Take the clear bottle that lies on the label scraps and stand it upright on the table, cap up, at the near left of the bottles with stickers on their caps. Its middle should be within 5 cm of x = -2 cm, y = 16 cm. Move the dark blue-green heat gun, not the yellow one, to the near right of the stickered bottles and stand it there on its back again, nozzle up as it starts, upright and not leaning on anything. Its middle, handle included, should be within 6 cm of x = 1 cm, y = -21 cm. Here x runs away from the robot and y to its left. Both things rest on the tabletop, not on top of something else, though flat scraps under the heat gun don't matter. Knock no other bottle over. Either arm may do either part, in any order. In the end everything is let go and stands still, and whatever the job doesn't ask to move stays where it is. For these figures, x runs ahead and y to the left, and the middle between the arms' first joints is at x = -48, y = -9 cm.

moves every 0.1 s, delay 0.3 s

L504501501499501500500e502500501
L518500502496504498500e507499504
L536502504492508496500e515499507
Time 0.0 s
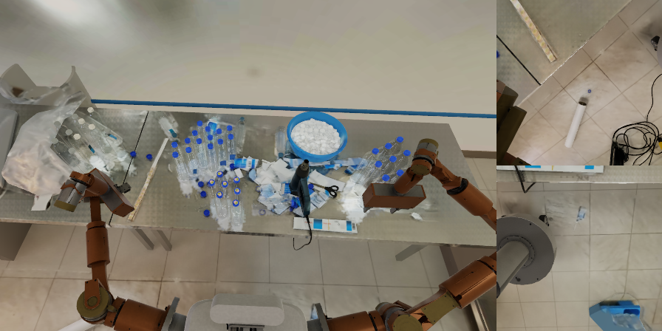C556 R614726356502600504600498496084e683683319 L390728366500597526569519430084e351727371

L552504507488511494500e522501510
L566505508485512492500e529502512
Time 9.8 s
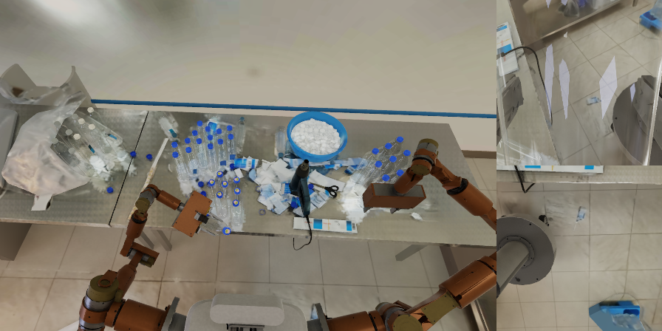C556 R614726356502600504600499496084e683683319 L472764354584544468455523414052e377800340

L484508526487486473500e472524436
L472515538488479473500e471520430
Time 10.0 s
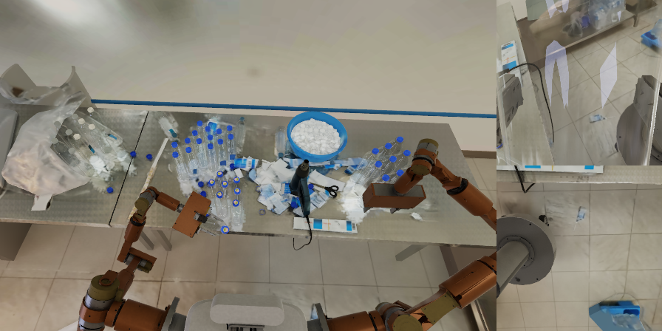C556 R614726356502600504600499496084e683683319 L472764355590528466459523412053e373805332

L460525547488473476500e472515427
L449537550488469482500e474508429
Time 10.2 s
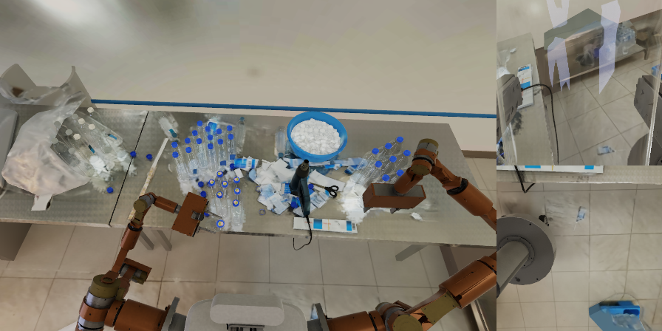C556 R614726356502600504600499496084e683683319 L470765360596506473472522406053e367809320

L443546547489469488500e477502435
L444548537490473493500e482498445
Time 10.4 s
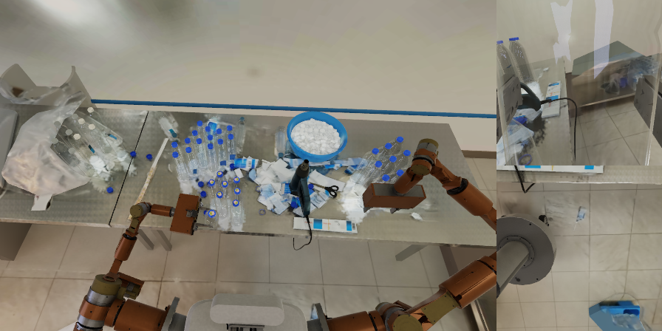C556 R614726356502600504600499496084e683683319 L462770371599486493495516401053e360813305

L451543526491478497500e487497457
L470527512495487499500e492497474
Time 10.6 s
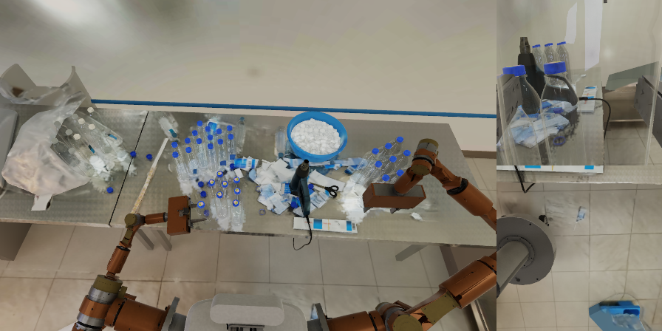C556 R614726356502600504600499496084e683683319 L451779381596478518520508402053e355813291

L488511504498495500500e497498490
L498502501
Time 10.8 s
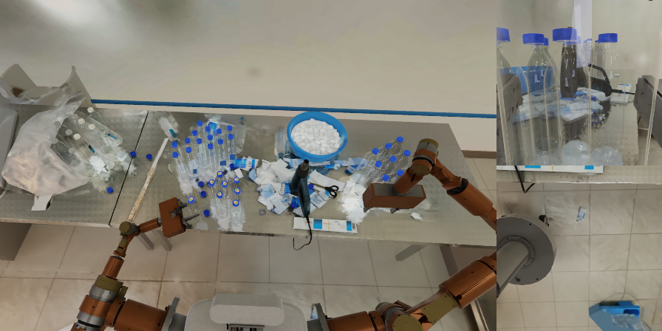C556 R614726356502600504600499496084e683683319 L440789388591478535536501407052e352813283

hold
hold
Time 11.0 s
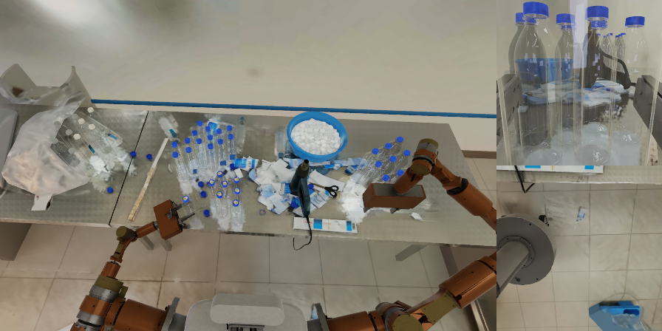C556 R614726356502600504600499496084e683683319 L438791389590478539540500408052e351813280

hold
L499503500
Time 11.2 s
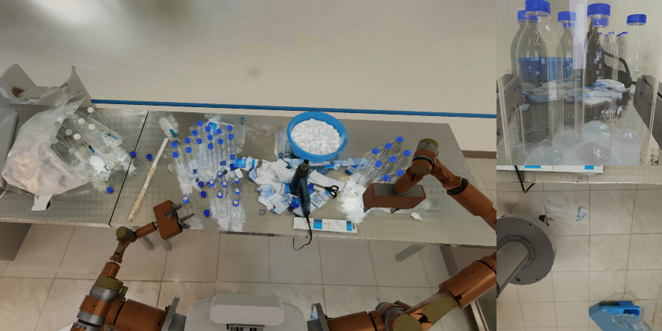C556 R614726356502600504600499496084e683683319 L437791389589479539540500408052e351813279

L499505499
L499505500
L500505500
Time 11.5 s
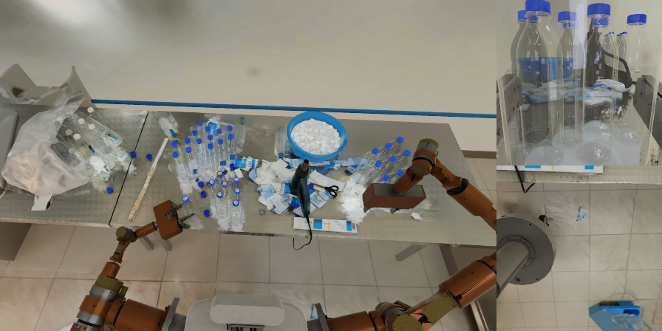C556 R614726356502600504600499496084e683683319 L437792389589479539540499408052e351813279

L500505500
L500504500
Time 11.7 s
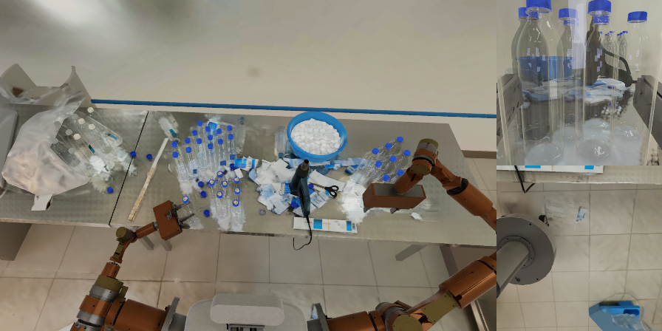C556 R614726356502600504600499496084e683683319 L437793389589479539540499408052e351813279

L500504500
L500503500
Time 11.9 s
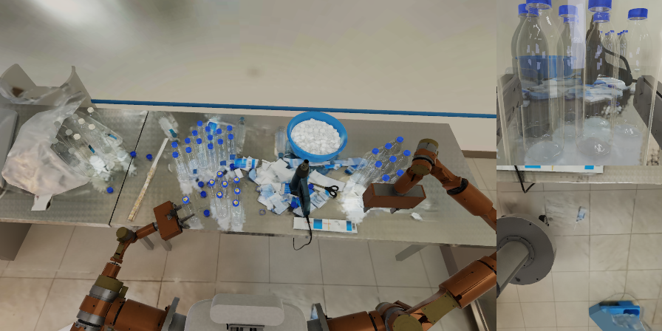C556 R614726356502600504600499496084e683683319 L437794389589479539540499408053e351813279

L499503500
L499503500
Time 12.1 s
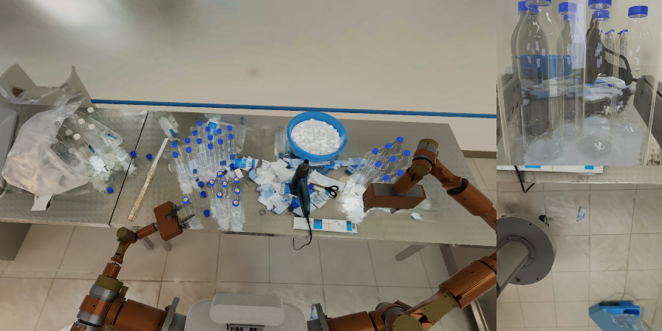C556 R614726356502600504600499496084e683683319 L437795389589479539540499408053e352813279

L500502500
L500502500
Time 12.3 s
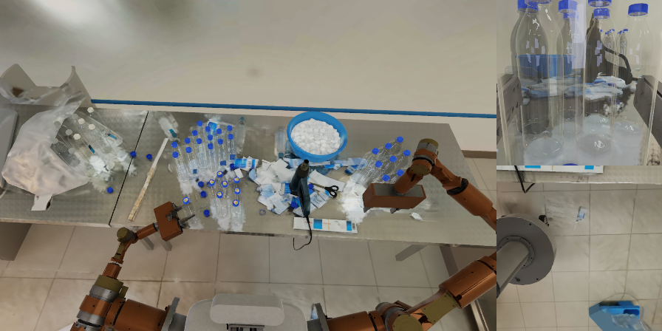C556 R614726356502600504600499496084e683683319 L437795389589479539540499408053e352813279

L500503500
L500503500
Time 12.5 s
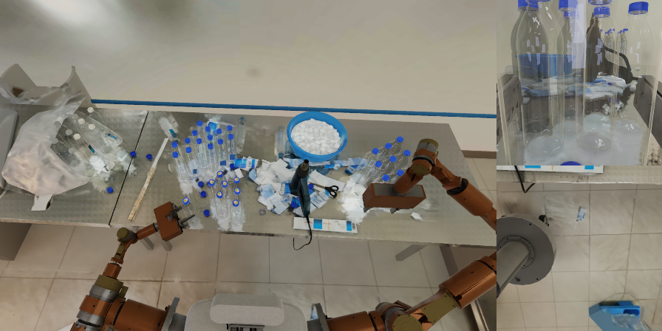C556 R614726356502600504600499496084e683683319 L437796389589479539540499408053e352813279

L500502500
L499502500
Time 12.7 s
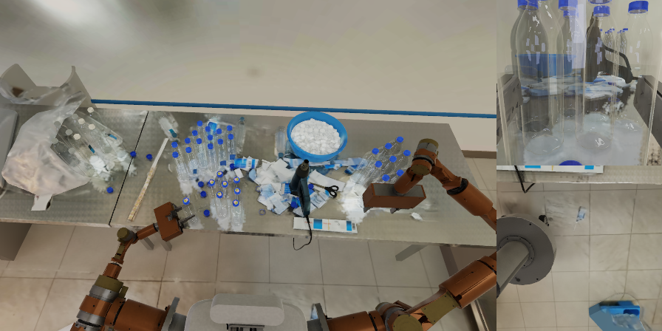C556 R614726356502600504600499496084e683683319 L437796389589479539540499408053e353813279

L499503500
L500503500
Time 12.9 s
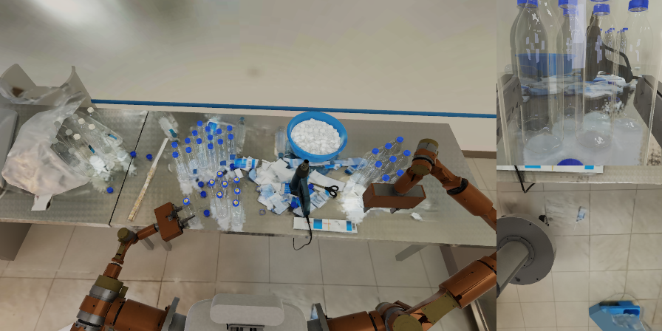C556 R614726356502600504600499496084e683683319 L437797389589479539540499408053e353814278

L500502500
L500502500
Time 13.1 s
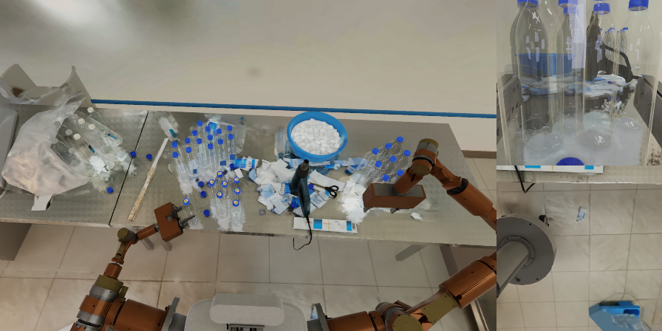C556 R614726356502600504600499496084e683683319 L437797389589479539540499408053e353814278

hold
hold
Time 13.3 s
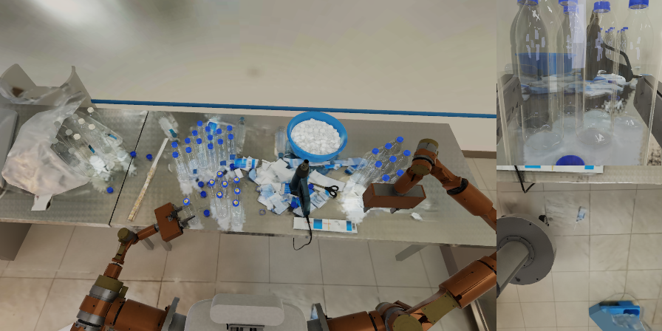C556 R614726356502600504600499496084e683683319 L437798389589479539540499408053e353814278

hold
hold
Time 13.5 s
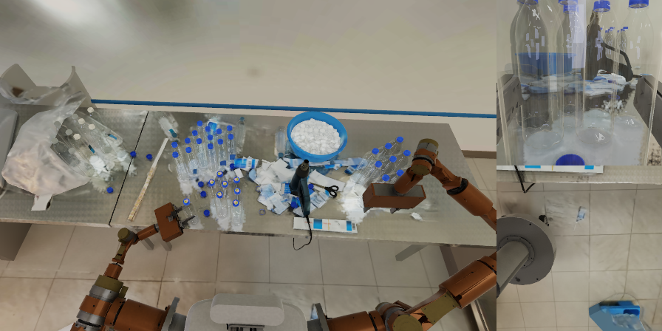C556 R614726356502600504600499496084e683683319 L437798389589479539540499408053e353814278

hold
L500501500500500500532
L500500500500500500532
L500500500500500500515
